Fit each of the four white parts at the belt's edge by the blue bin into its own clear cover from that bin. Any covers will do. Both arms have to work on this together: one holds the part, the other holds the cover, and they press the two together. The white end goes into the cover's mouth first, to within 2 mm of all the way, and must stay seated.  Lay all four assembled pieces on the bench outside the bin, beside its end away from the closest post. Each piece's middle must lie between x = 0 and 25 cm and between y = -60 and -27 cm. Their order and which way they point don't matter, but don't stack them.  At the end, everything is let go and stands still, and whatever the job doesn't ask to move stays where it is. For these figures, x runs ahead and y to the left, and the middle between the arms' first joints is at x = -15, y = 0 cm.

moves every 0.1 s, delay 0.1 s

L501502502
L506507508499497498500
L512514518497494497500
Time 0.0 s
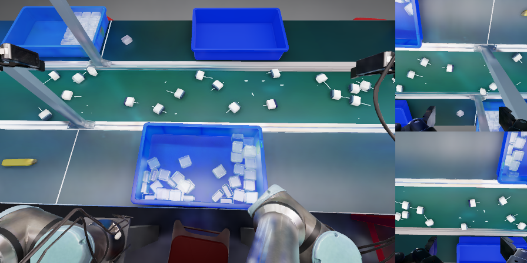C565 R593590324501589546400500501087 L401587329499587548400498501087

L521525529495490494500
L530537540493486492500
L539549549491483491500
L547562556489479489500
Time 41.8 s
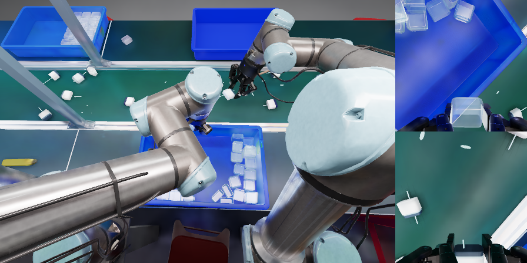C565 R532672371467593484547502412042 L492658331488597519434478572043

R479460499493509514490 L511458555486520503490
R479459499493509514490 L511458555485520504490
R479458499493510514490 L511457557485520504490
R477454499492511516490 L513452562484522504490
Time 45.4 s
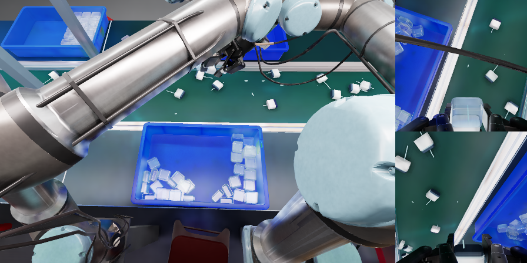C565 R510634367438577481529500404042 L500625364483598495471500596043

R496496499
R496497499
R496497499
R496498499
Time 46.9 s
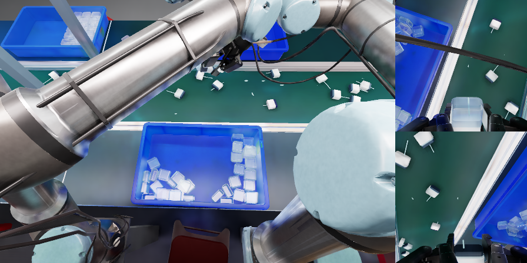C565 R508632367438577481529500404042 L500625364483598495471500596043

R493493498
R493494498
R493494498
R492493498
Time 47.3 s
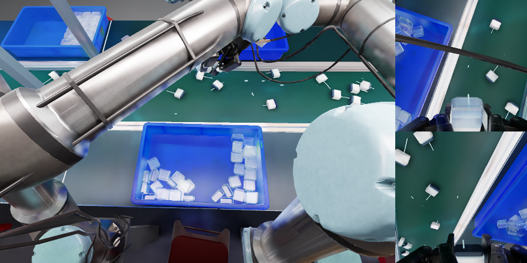C565 R507631366439577481529500404042 L500625364483598495471500596043

R493493499
R492493499
R493493499
R493494499
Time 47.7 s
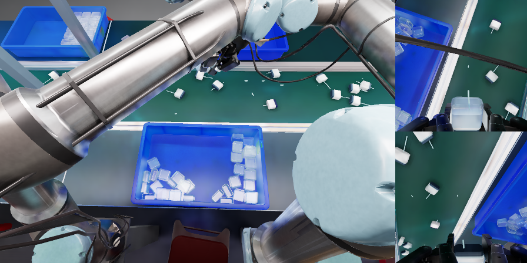C565 R505630366439577481529499404042 L500625364483598495471500596044

R493494498
R494494499
R495495499
R496495499
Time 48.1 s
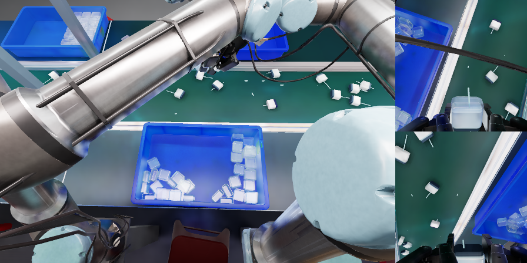C565 R505630366439577481529499404042 L499625364483598495471500596044

R496496499
R496496499
R496496499
R497496500
R497496500
R497496500 L502500500500500499532
R497496500 L502500500500500499532
R497496500 L502500500500500499532
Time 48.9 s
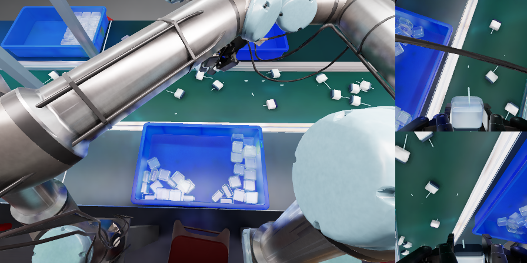C565 R504629366439577481529499404042 L499625364483598495471500596044

R497496500 L502500500500500499532
R498497500 L501500500500500500529
L500500500500500500514
hold
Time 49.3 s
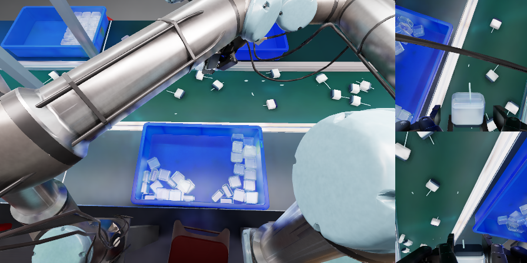C565 R503628365438577481529500404042 L500625364484599495471500596075

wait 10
R507504500501500499490
R529513502502502497490
R561528502505504495490
R599544499508507491490
R636560490511509487490
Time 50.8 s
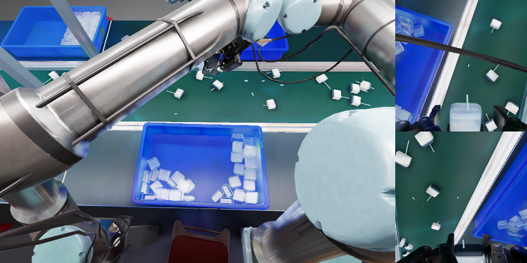C565 R510631366440578484527501404042 L500625364484598495471500596075

R615551489509507489490
R635561474509509486490
R600545477507506489490
R622557459507508485490
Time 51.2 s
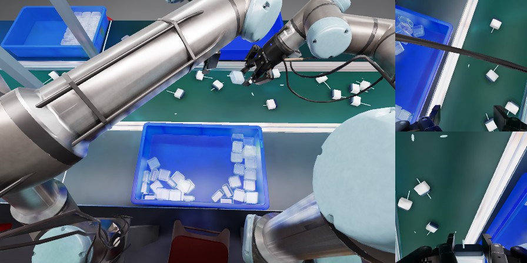C565 R540645364447585494521506402042 L500625364484598495471500596075

R592544466505506489490
R614557444505508485490
R586544454503507488490
R604556430503509484490
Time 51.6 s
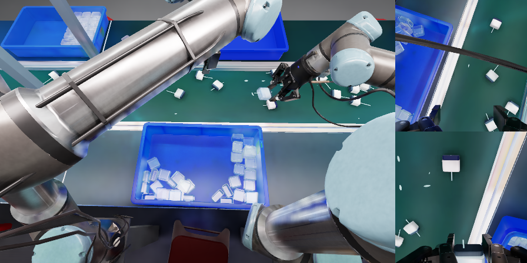C565 R562655356455589500517509402042 L500625364484598495471500596075

R577543443502507488490
R589553420500508484490
R590560400498509482490
R571549415498508485490
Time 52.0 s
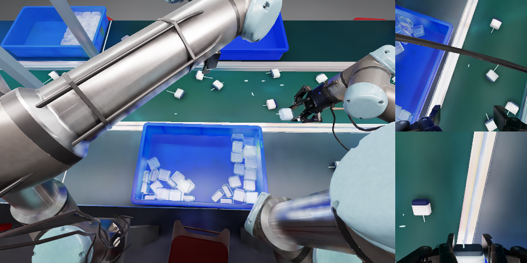C565 R588669339468594505511509401042 L500625364484598495471500596075

R566552402497509484490
R554550397495509485490
R545548396494509485490
R533543404493508487490
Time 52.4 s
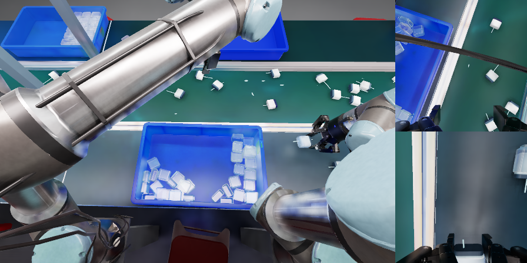C565 R605682316481598505504506400042 L500625364484598495471500596075

R521532425494506490490
R511521450496504494490
R505512471498502497490
R502506485
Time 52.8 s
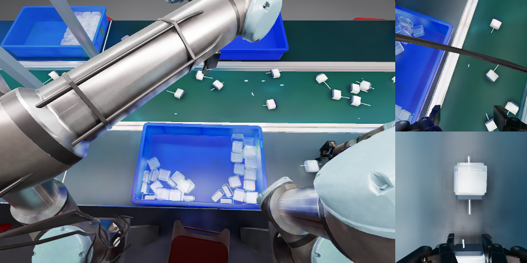C565 R612690297490600501499501400042 L500625364484598495471500596075

R501503493
R500501496
R500501498
hold
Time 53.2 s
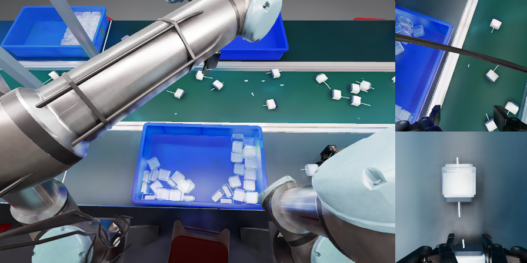C565 R612691294491600500498500400042 L500625364484598495471500596075

hold
hold
hold
R500500501500500500520
R500500501500500500520
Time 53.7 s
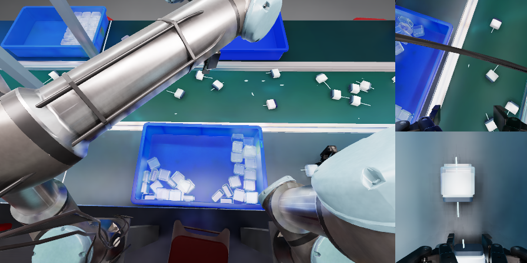C565 R612692294491600500498500400042 L500625364484598495471500596075

R500500501500500500520
R500500501500500500520
R500493500500500500517
R500486500
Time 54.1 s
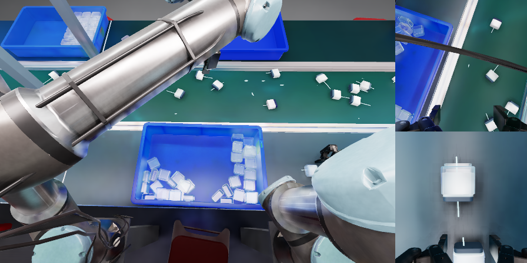C565 R612692294491600500498500400062 L500625364484598495471500596075

R500469500
R500454500
R481446498501492500500
R462442496501484500500
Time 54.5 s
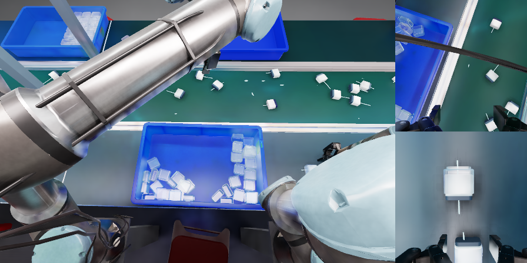C565 R612685294491600500499500400062 L500625364484598495471500596075

R449445495502478500500
R443450494502476500500
R450459494502479500500
R458468495502482500500
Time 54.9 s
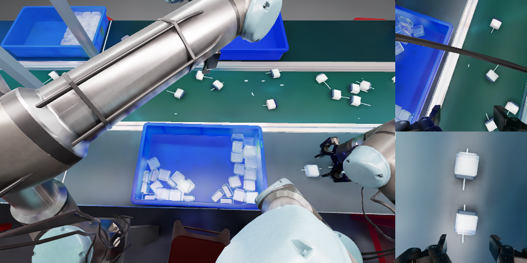C565 R602672293491600500514501401062 L500625364484598495471500596075

R472479496501488500500
R483487497501492500500
R491493498500496500500
R495496499
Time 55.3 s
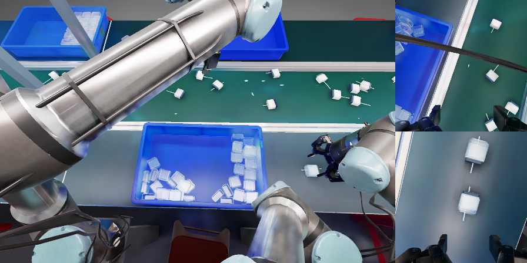C565 R594666292491600500525502403062 L500625364484598495471500596075

R498498500
hold
hold
hold
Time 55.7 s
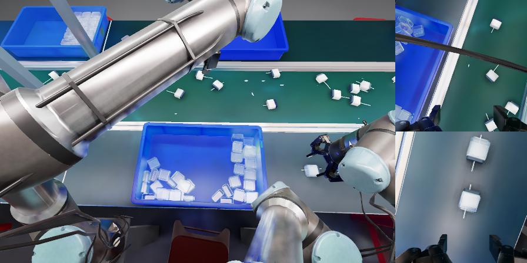C565 R593666292491600500526502404062 L500625364484599495471500596075

hold
L497503503
L488512509499502499500
L475526519498504497500
L457543529497507495500
L438559538497510493500
L419573543497513491500
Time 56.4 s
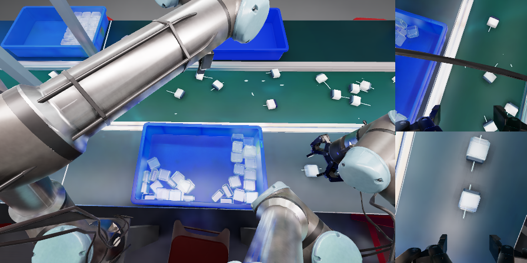C565 R593665292491600500526502404062 L495630368486599494474502597075

L401583543497516490500
L419567532498513492500
L408571527499514491500
L399575520500515490500
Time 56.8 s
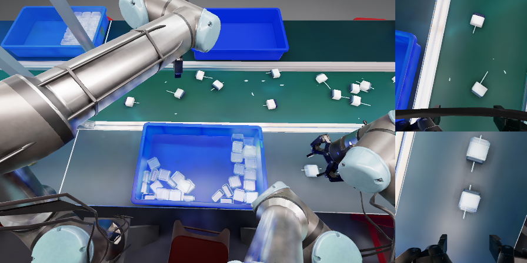C565 R593665292491600500526502404062 L475647378492599493485506599075

L418560514500512492500
L407565508501513491500
L401566501502514491500
L393569494503515491500
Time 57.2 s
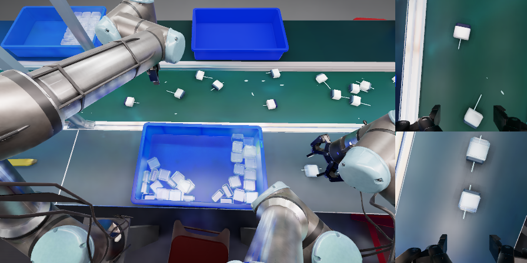C565 R593666292491600500526502404062 L454663383499600494497506600075

L415554492503512493500
L418551486503512494500
L426545483504511494500
L434540482504510495500
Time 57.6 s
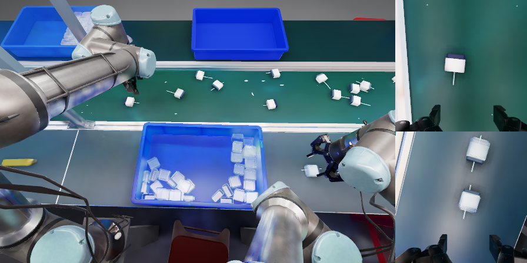C565 R593666292491600500526502404062 L431677382505600496508504600075

L447531484503508496500
L464521488502505497500
L479513492501503498500
L489507495
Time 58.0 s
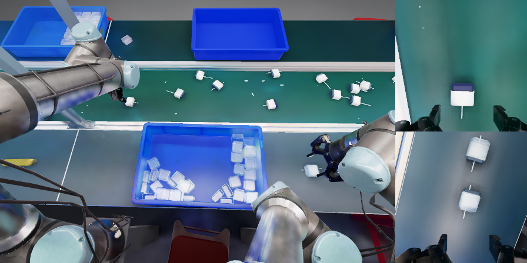C565 R593666292491600500526502404062 L418685378508600498515500599075

L495504497
L497502498
L499501499
L499501499
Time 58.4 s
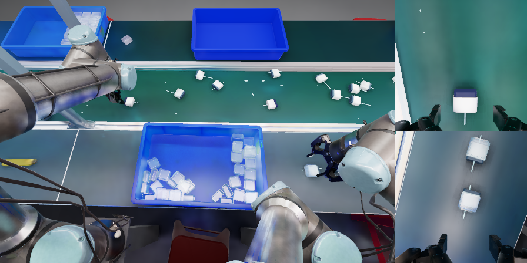C565 R593666292491600500526502404062 L416686377509600499516500599075

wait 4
R498500501
R492500506501497501500
R482499513501495502500
R470499520501491503500
R457498528501488505500
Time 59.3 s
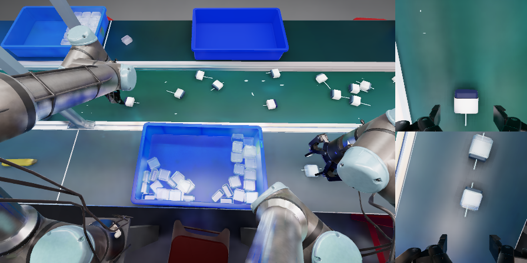C565 R591666293490600500528503404062 L416687377509600498516500599075

R443498533500485506500
R428498536500482508500
R412499535499480509500
R398501531497478509500
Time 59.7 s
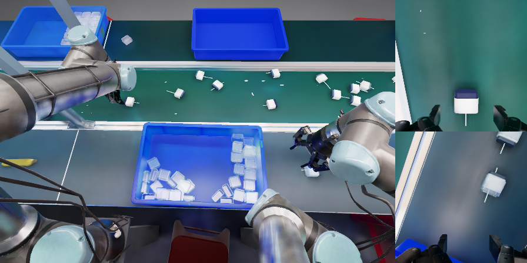C565 R579665301485599499539505408062 L416687377509600498516500599075

R385503524496477510500
R374505514494476510500
R366507502493475509500
R396506497494481507500
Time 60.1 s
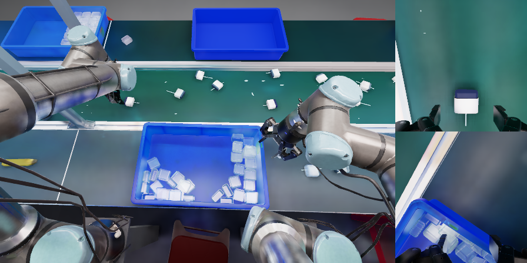C565 R552666307478597492555506417062 L416687377509600498516500599075

R393508486494480506500
R392509475493480505500
R386511463492479505500
R384513452491479504500
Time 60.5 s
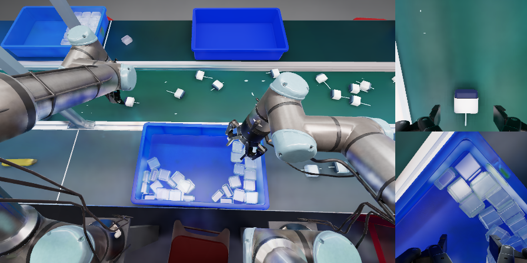C565 R525668305475595483569505428062 L416687377509600498516500599075

R389514444490480504500
R400514441491481503500
R415513442492484502500
R432511449493487501500
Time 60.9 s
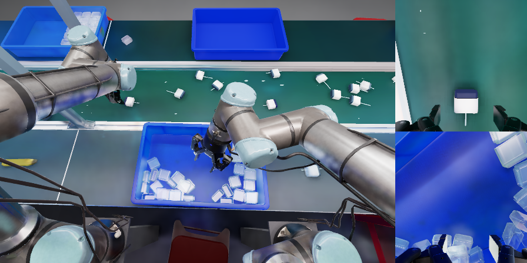C565 R499671293475592471580503440062 L416687377509600498516500599075

R452508461495490500500
R469505474497494500500
R482503485498496500500
R491502493
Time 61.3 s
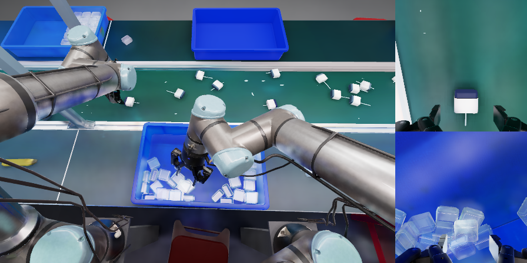C565 R486673282478591464585500447062 L416687377509600498516500599075

R495501497
R498500500
hold
hold
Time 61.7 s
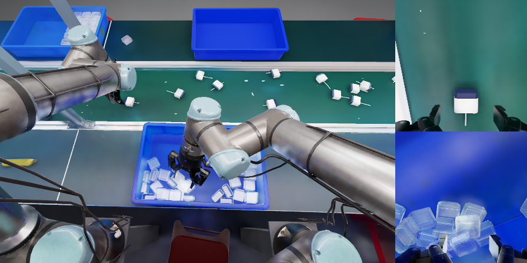C565 R484674281478590463586500449062 L416687377509600498516500599075

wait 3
R500504499500499500490 L496504501500500500486
R501509499500497500490 L492508502500500500486
R501513498500496500490 L488512502500500500486
R502516498500495500490 L484515503
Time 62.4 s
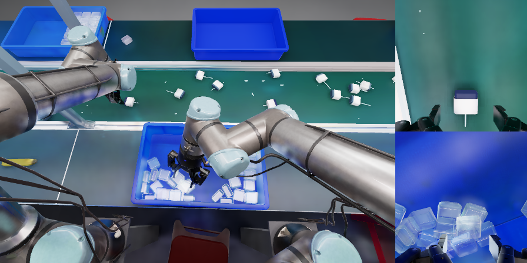C565 R484674281478590463586500449058 L415687377509600498516500599070

R502518497500494500500 L483517503
R502520498500495500500 L486519502
R502522498500497500500 L490521502
R501523498 L494523501
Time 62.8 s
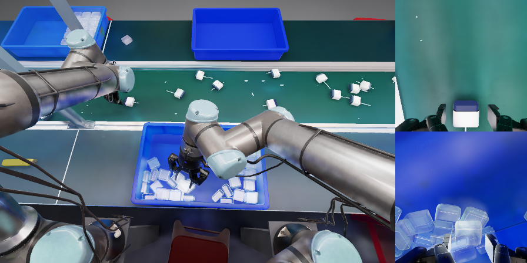C565 R484678281480590462588500453052 L412691378509600499516500599061

R501520499 L496520500
R501517499 L498518499
R501514499 L498515499
R501510499 L499510499
